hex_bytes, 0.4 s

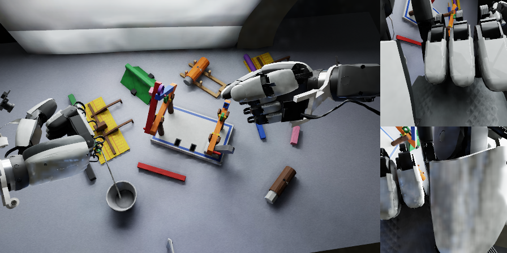R 69 461 258, -95 -28 -10, 30 -86 -41, 25, tips 23 99 80, 27 51 86, 23 74 8, 40 72 -2, 58 70 -13. L -217 493 247, -17 63 76, 96 28 -1, 24, tips 35 -97 69, 36 -52 76, 15 -76 6, 30 -74 -6, 46 -72 -18. Camera 744, 0 92 40, 100 0 0

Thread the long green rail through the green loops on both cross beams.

800800800800800800AE680080080080080080080080080080080080080080080079375B9118455B9541AFE800800800800800800800800800800800800800800800
